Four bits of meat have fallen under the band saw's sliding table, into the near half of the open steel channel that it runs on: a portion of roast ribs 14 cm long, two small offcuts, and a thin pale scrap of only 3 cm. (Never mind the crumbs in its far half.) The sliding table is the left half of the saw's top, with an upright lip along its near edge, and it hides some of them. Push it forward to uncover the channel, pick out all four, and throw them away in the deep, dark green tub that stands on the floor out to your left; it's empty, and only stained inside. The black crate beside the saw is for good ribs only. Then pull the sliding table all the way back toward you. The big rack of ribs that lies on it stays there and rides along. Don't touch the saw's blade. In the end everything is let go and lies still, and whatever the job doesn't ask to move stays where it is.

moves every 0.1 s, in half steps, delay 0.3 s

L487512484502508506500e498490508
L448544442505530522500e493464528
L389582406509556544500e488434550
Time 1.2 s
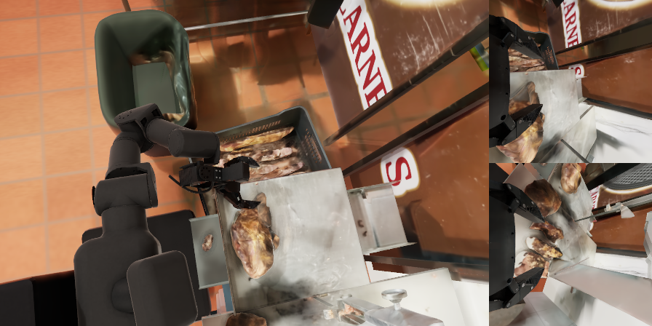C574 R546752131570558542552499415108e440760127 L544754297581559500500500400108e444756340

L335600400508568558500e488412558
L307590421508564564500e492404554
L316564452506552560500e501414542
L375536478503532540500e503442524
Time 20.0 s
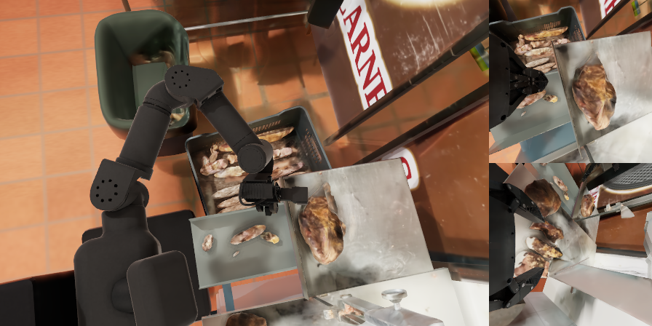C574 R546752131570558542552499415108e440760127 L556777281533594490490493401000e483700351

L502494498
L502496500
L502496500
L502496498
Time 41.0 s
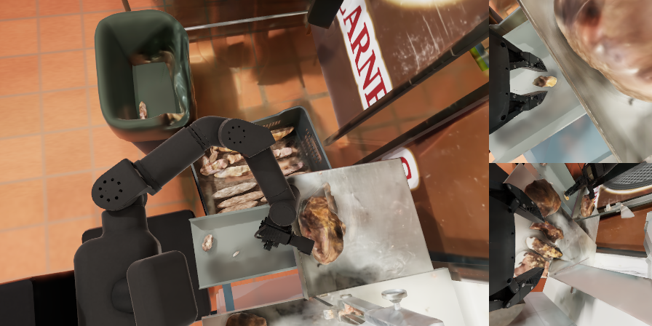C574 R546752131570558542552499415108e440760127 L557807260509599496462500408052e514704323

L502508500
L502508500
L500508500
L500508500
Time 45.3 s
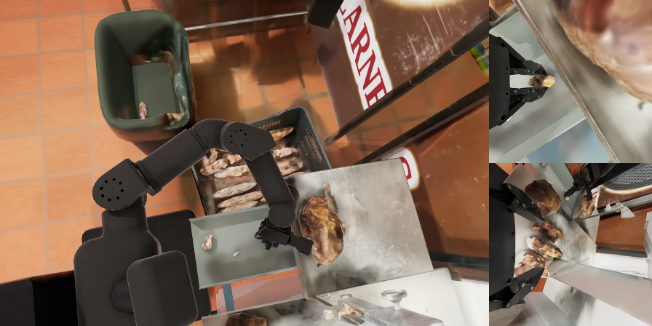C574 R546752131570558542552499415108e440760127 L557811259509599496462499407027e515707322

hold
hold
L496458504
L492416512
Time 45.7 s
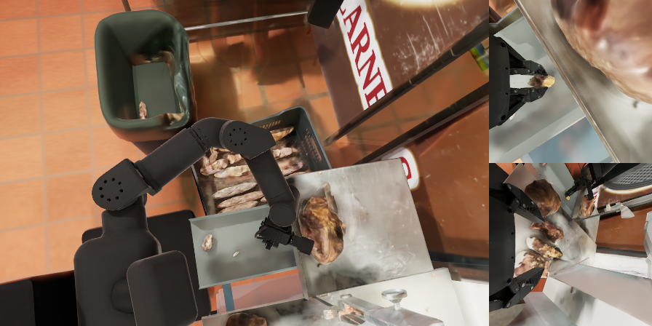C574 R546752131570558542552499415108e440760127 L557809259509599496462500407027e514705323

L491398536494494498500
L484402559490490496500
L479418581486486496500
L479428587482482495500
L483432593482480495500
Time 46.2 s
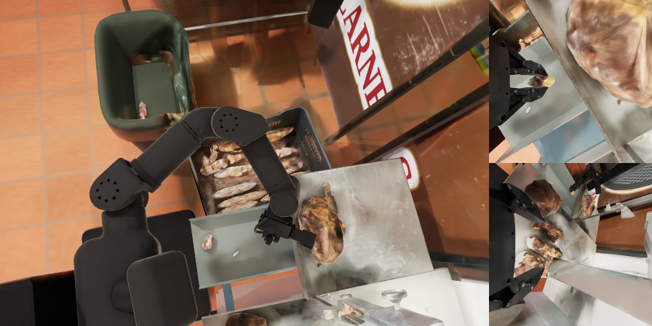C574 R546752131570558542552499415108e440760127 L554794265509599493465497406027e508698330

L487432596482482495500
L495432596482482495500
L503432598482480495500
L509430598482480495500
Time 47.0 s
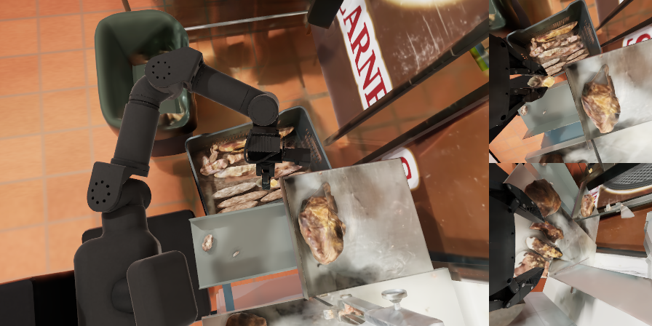C574 R546752131570558542552499415108e440760127 L549766304517595473488474404027e474695354

hold
hold
hold
L505506522498490500500e490504504
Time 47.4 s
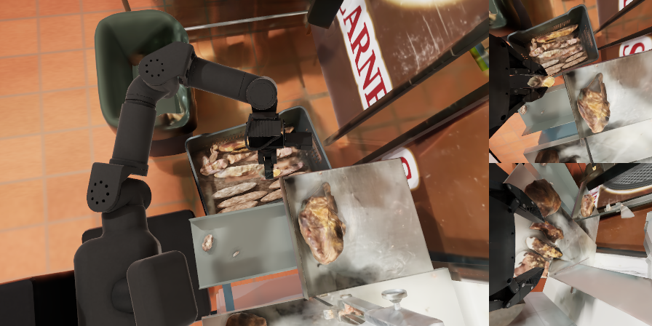C574 R546752131570558542552499415108e440760127 L550763309519594471491472404027e471695355

L521528587500468498500e470514511
L528564681502440496500e443528518
L503602768506416496500e419544519
L441638836510400498500e399558517
L441592708506438500500e438538508
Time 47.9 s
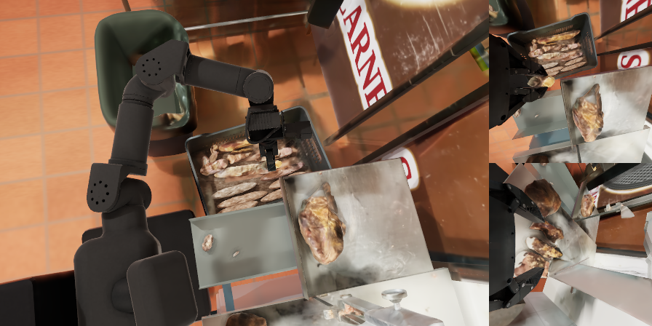C574 R546752131570558542552499415108e440760127 L554767321525593475506472404027e466697356

L381614716510436506500e434542502
L292660787520416509500e410564493
L307636708514438514500e428550494
L277634645511450516500e434558486
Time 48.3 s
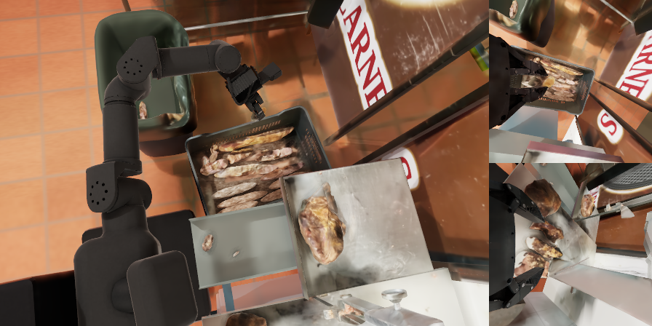C574 R546752131570558542552499415108e440760127 L545788375535594498556477420027e450707358

L202656664521440517500e419574473
L249630600511454520500e439556478
L278604543509468520500e453548476
L248606542515470523500e451556468
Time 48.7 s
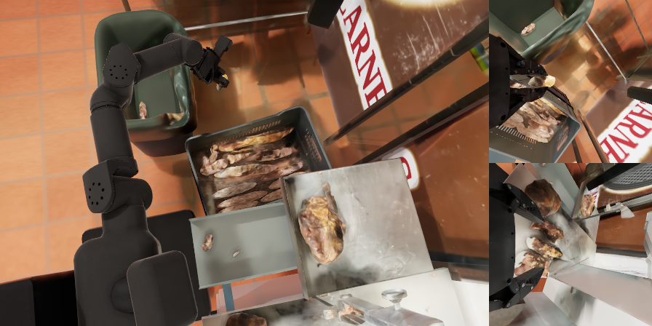C574 R546752131570558542552499415108e440760127 L501817420522594525587492452027e437717356

L294590505505478522500e463542475
L370554492504488514500e479528481
L408534501506492510500e486522486
L426528490500494510500e490516490
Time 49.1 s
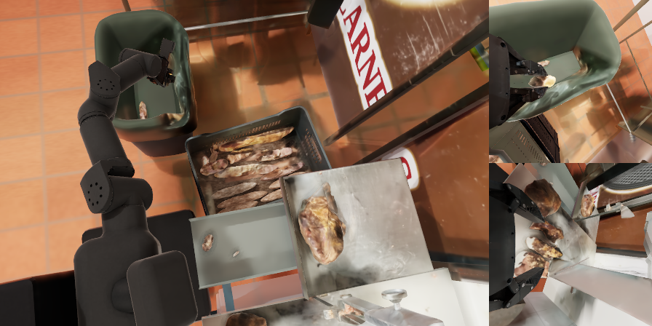C574 R546752131570558542552499415108e440760127 L448842432499594535597510476027e424729351

L492504502
L506500502
hold
hold
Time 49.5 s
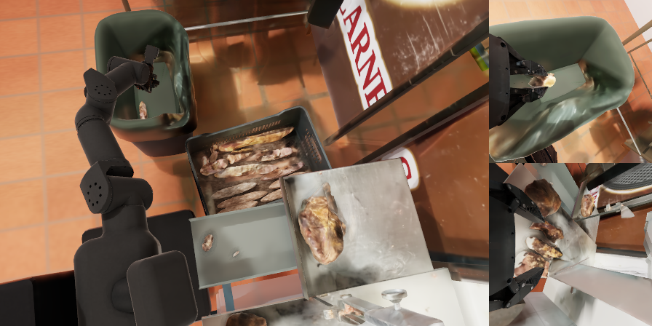C574 R546752131570558542552499415108e440760127 L432848431491593537597517481027e421733348

hold
L498498500500500500536
L498494500500500500536
L498486500500500500526
L500480500500500500509
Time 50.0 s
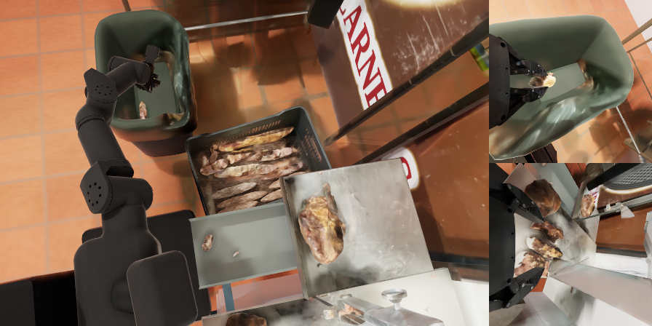C574 R546752131570558542552499415108e440760127 L433848431492593537597517480031e421733348

L500486500
L500496500
hold
hold
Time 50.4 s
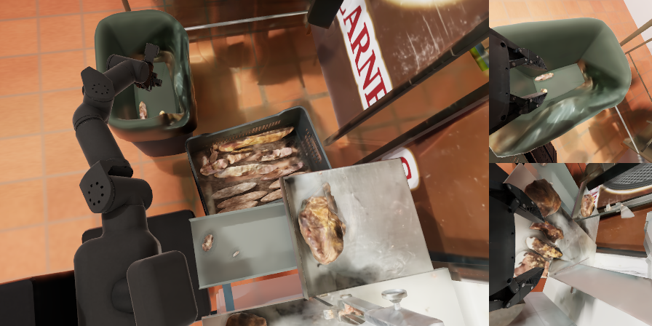C574 R546752131570558542552499415108e440760127 L433845432492593537597517480061e420731348

hold
hold
hold
L522494499498502498500e502496502
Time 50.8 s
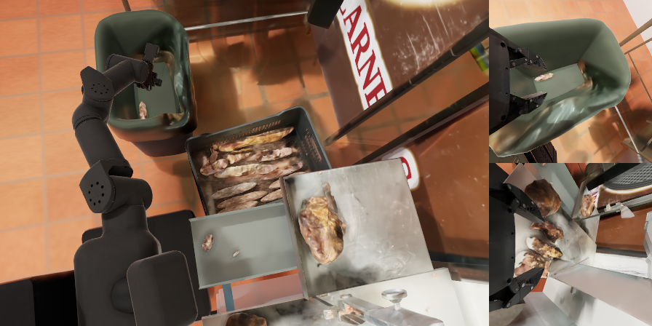C574 R546752131570558542552499415108e440760127 L433845432492592537597517480061e420731348

L584474497496512492500e514484510
L672446492493528482500e527468521
L747416468489544478500e545456530
L795388428485558475500e559446534
L686426446490538486500e537466519
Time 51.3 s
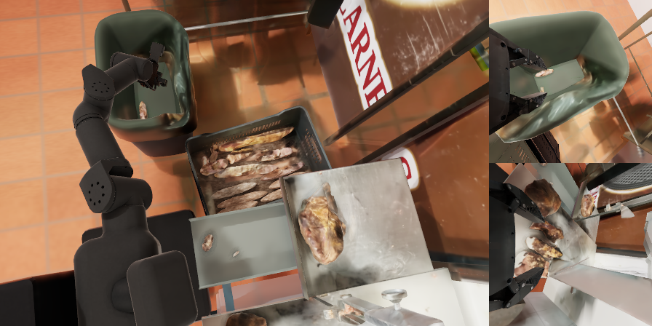C574 R546752131570558542552499415108e440760127 L450840430500594534595510471061e423727350

L689414412490546488500e545464518
L740380328484574489500e567448522
L694400374490556486500e553460516
L649408343490558494500e554462510
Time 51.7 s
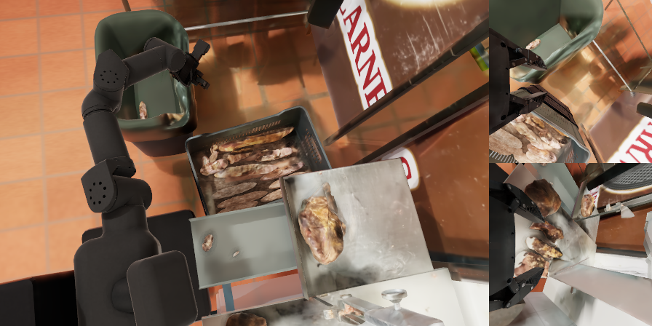C574 R546752131570558542552499415108e440760127 L494823415520596520581496441061e433719355

L646388257490586502500e578450509
L622406320494564494500e558464506
L560426324496562502500e554468500
L532414265498586510500e576460495
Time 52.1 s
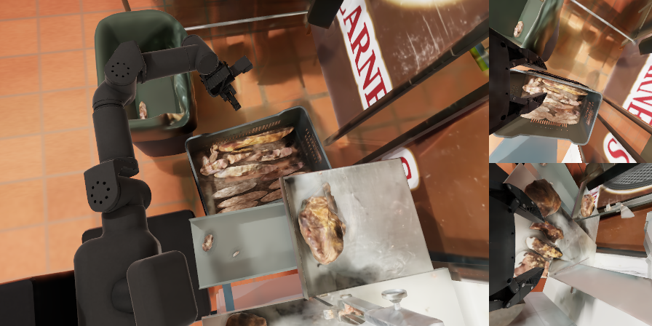C574 R546752131570558542552499415108e440760127 L529803383530595501547486413061e443711358

L523396233500600506500e590456489
L473430289506588508500e577468485
L453452344510574508500e563476484
L456466394508554506500e547484486
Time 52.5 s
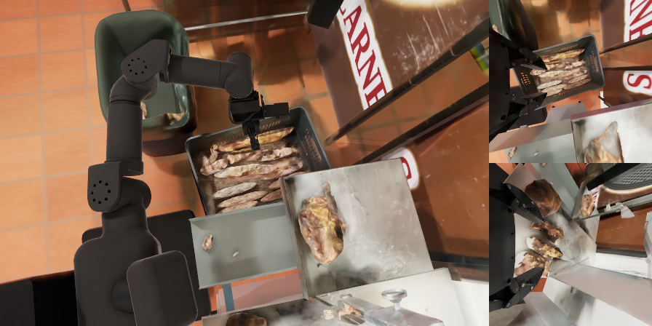C574 R546752131570558542552499415108e440760127 L543784337522596482493483402061e459703358

L472482443504532502500e526492491
L491496482502512500500e508498496
L498500496
hold
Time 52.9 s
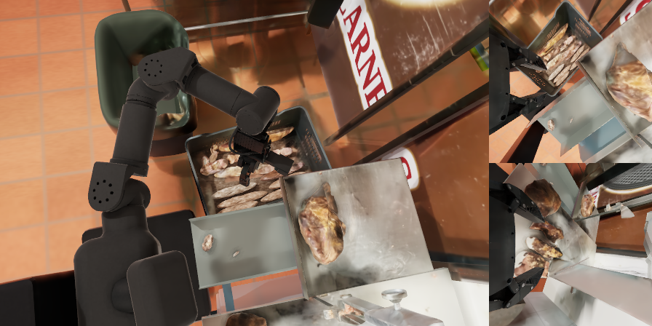C574 R546752131570558542552499415108e440760127 L534774308507598479450485415061e471698355

hold
hold
L502504494502504500500e506498498
L507510474506514498500e524492491
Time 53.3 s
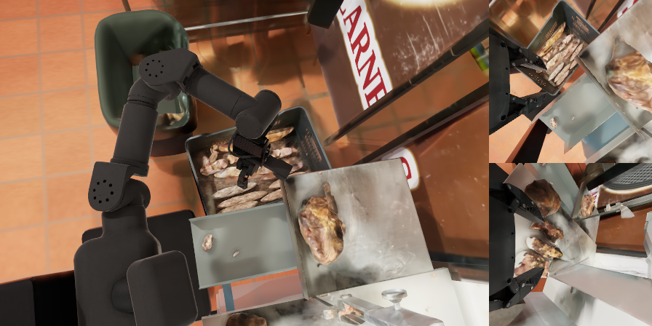C574 R546752131570558542552499415108e440760127 L534774306506598480448486416061e472697354

L510518446510530494500e545484481
L509524422514544492500e565476470
L501530402516554491500e580470457
L488538388518564491500e590466443
L468544381518572493500e594464429
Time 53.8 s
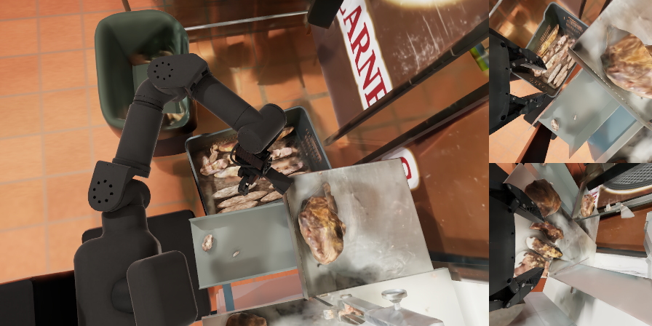C574 R546752131570558542552499415108e440760127 L536777297506599486432494427061e481694350

L446548380514578494500e591464417
L424552389512580498500e581466409
L403552409512580502500e573468404
L392548430512576504500e561474404
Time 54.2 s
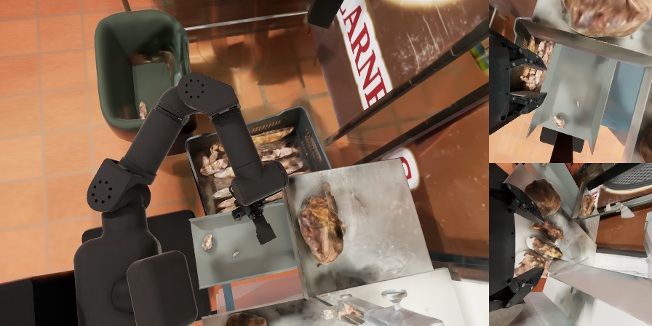C574 R546752131570558542552499415108e440760127 L532785276509599494407506463061e497688339

L389542454510566508500e547478412
L401534475508554510500e535482425
L422524491506542508500e522488443
L450514498504526506500e511492466
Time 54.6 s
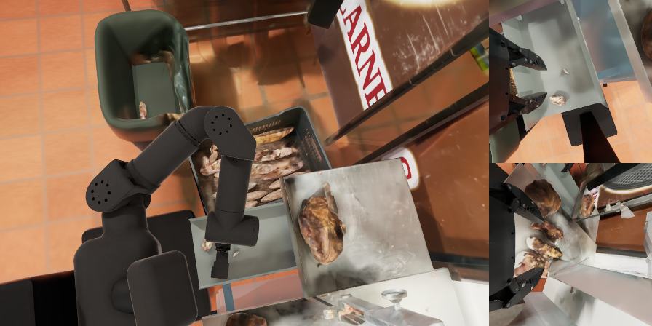C574 R546752131570558542552499415108e440760127 L513795258505600498402505518061e511682320

L480504501502508502500e504496486
hold
hold
hold
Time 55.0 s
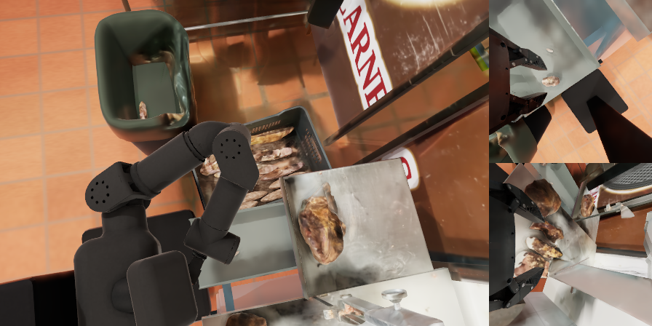C574 R546752131570558542552499415108e440760127 L499799256500600501409500542061e516680309

hold
L500512496
L498522496
L496526498
L496524498e512538506
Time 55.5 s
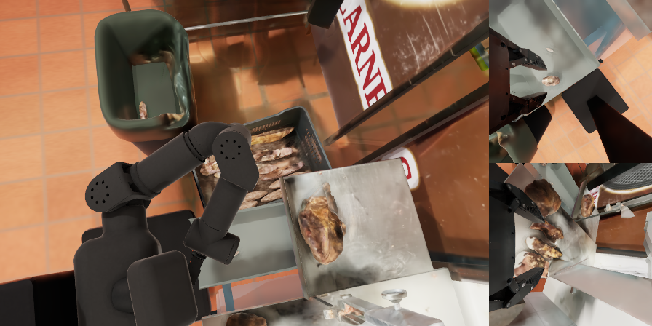C574 R546752131570558542552499415108e440760127 L500800256500600501409500542061e516681309

L498522498e510542508
L496520494
L500518496
L500518500
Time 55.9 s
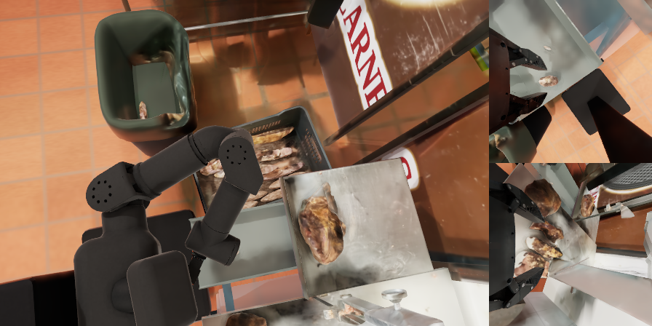C574 R546752131570558542552499415108e440760127 L499804256500600501409500543061e518685308

L498516500
L498514498500502502500e504532510
L498512498e502534514
L496510496
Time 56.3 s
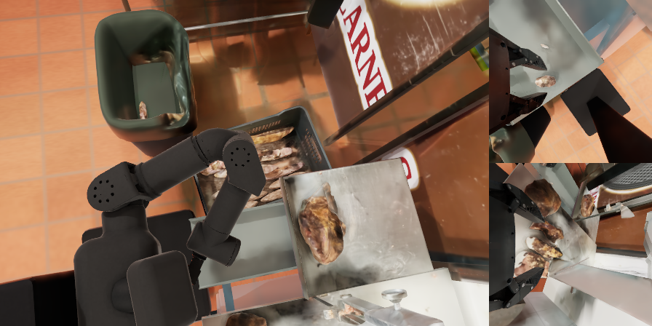C574 R546752131570558542552499415108e440760127 L499808255500600501409500542061e519690308

L498510498
L500508500
L500508500
L500508500e500524508
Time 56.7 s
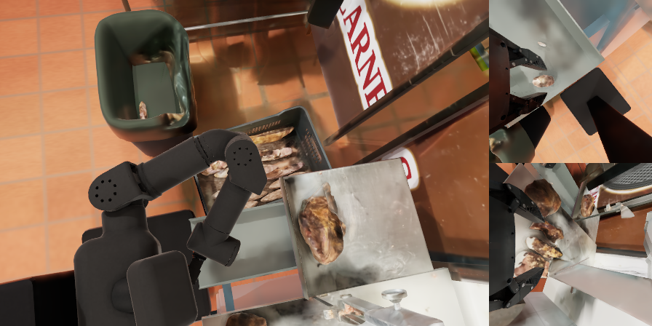C574 R546752131570558542552499415108e440760127 L499810255500600501410499543061e520695309

L500508500e500526510
L496504496498498502494
L498502498498498500494
L500500500500500500488
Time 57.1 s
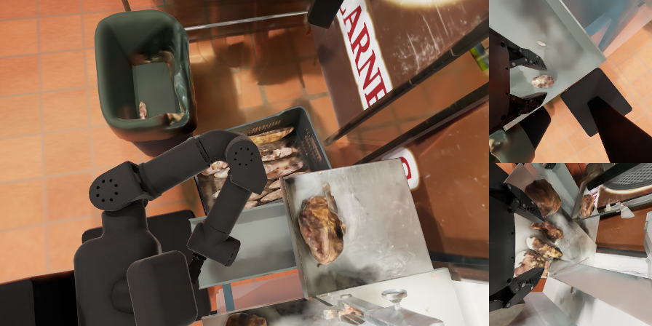C574 R546752131570558542552499415108e440760127 L499811255500600501410500544061e520697309

L498500500500500500488
L500500500500500500488
L498500500500500500488
L500500500500500500488
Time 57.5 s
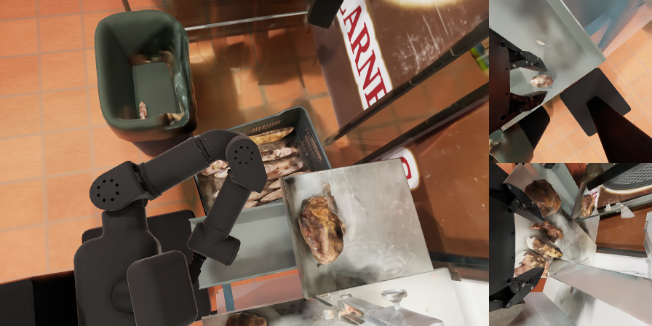C574 R546752131570558542552499415108e440760127 L499811255500600500410500543052e520699310

L500500500500500500488
L500500500500500500488
L500500500500500500488
L500500500500500500488
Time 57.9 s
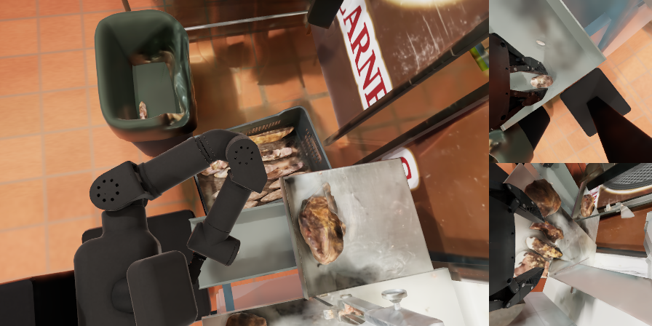C574 R546752131570558542552499415108e440760127 L499811255500600500410500543037e520699310

L500500500500500500488
L500500500500500500494
L500500500500500500494
L500490500500500500494
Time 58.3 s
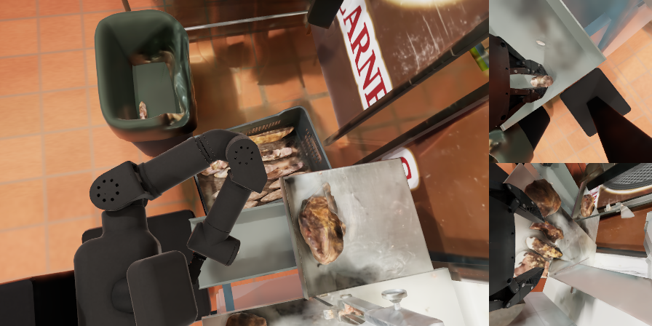C574 R546752131570558542552499415108e440760127 L499811255500600500410500543029e520699310

L500480500500500500504
L502486500
L504494500
hold
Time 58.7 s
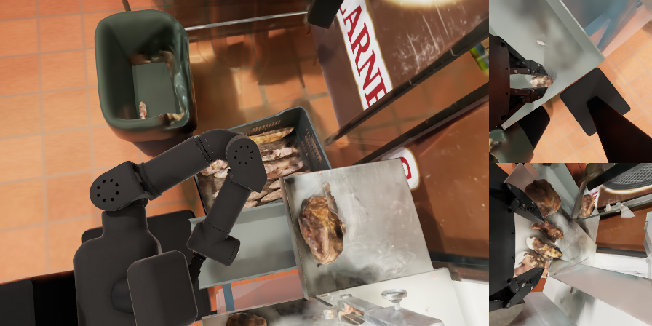C574 R546752131570558542552499415108e440760127 L499810255499600500410499543029e520698310

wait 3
L506460504
L508422508
L531402521492494500500
L545398536486490504500
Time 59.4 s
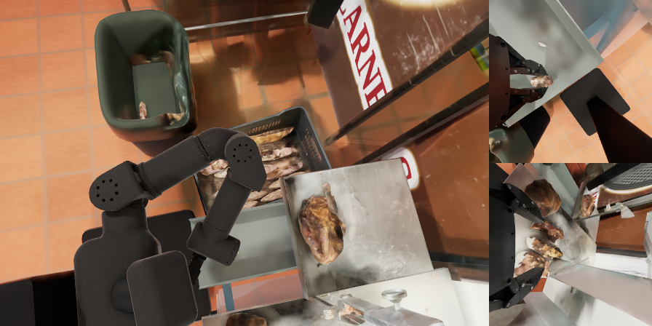C574 R546752131570558542552499415108e440760127 L499808255499600500410499543029e518695313

L558412556480484505500
L562428570476482509500
L557438582474478513500
L561438582474476513500
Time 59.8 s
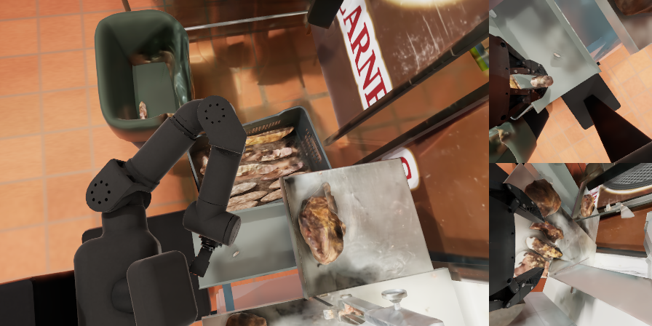C574 R546752131570558542552499415108e440760127 L505789261495600494408498539029e503683330

L561438582474476513500
L561436582472478511500
L559436584472478511500
L559436586474478511500
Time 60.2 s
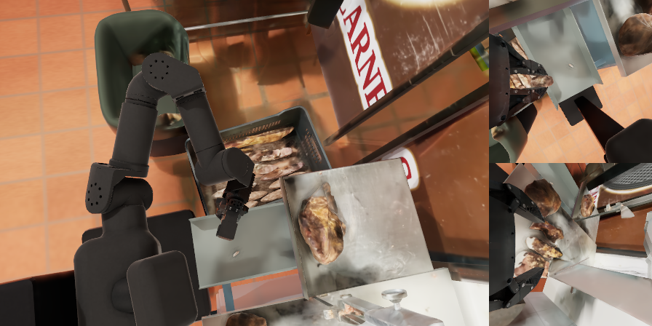C574 R546752131570558542552499415108e440760127 L516775276487596474404494527029e472688352

L557438586474480511500
L555436588474480511500
L553436590474478513500
L551438590474478513500
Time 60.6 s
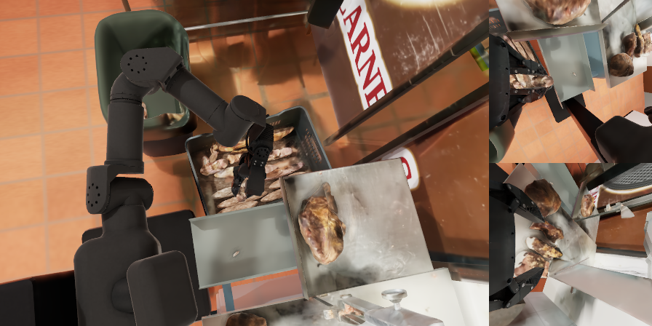C574 R546752131570558542552499415108e440760127 L527761293483587454402489515029e460695357

L530466555486488508500
L511494518
hold
hold
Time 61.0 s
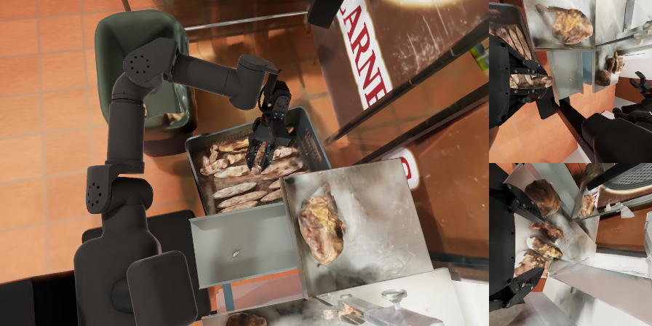C574 R546752131570558542552499415108e440760127 L536748310483575436402482505029e461695357

hold
L509512518502492498500e494506502
L532542573504470494500e478520505
L547586652508440492500e456540511
L530638733516414495500e436558510
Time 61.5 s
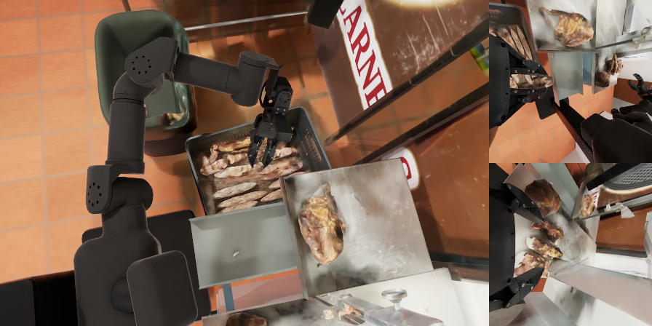C574 R546752131570558542552499415108e440760127 L537748312484575436402482503029e461696357

L478684799524396499500e420572505
L462622687514438502500e450546502
L403644701518436511500e446548496
L320708780537410517500e426570488
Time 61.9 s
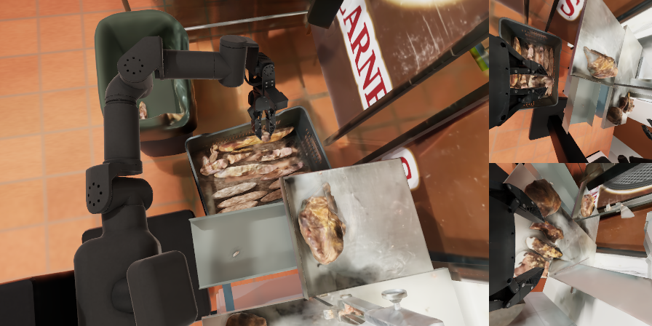C574 R546752131570558542552499415108e440760127 L545769349519581445411491455029e452704358

L327666696523434521500e440560488
L293654641521446523500e447558482
L202678678539434533500e437568472
L244646605519450533500e451552476
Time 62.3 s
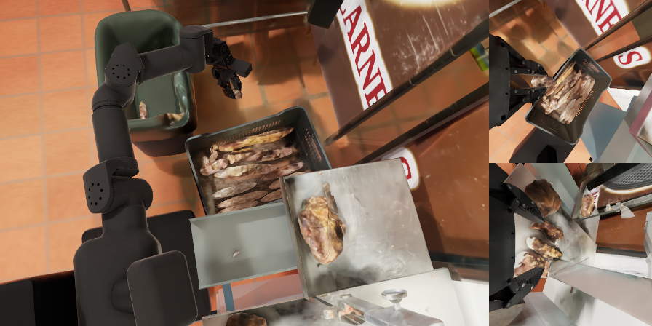C574 R546752131570558542552499415108e440760127 L520804398534591478448498415029e439716357

L262608554517464533500e459544475
L226602557529464537500e455548468
L279584515513472530500e463536475
L348546497507484522500e477524481
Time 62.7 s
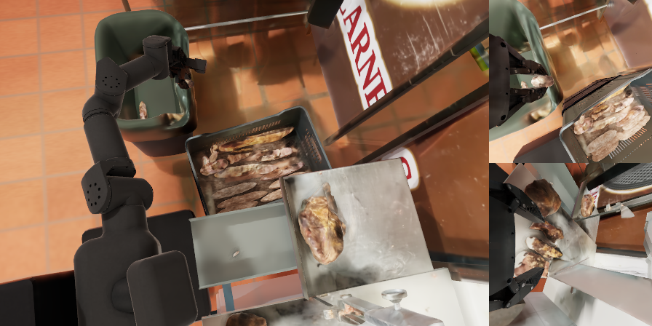C574 R546752131570558542552499415108e440760127 L472832425518598506481510402029e428728352

L390528506509490516500e484518485
L422524491504492512500e488512490
L488504500
hold
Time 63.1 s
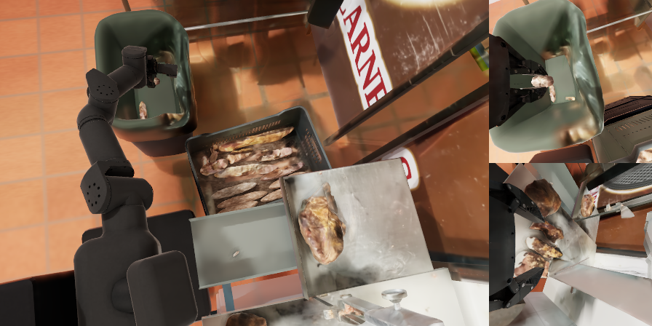C574 R546752131570558542552499415108e440760127 L432846430496598520495519402029e422734348

hold
hold
L500496502500500500524
L500494502500500500524
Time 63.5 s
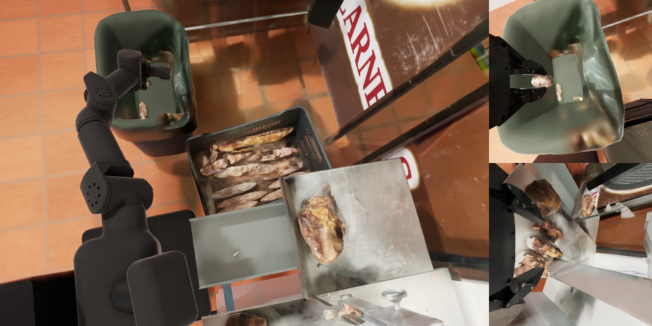C574 R546752131570558542552499415108e440760127 L426848429493598521496520402029e421735347

L500488500500500500518
L498482498500500500506
L498486500
L498494500
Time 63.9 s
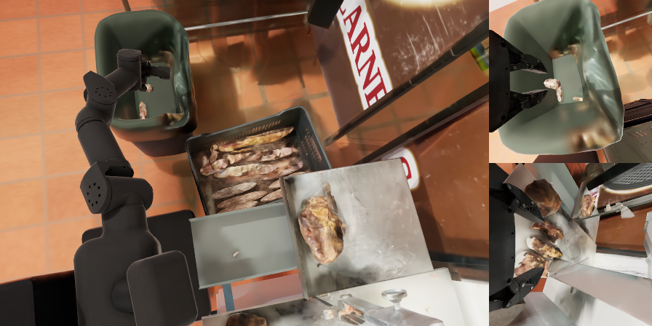C574 R546752131570558542552499415108e440760127 L426847429493598521496520402048e421734347

hold
hold
hold
L526494503498504496500e504496504
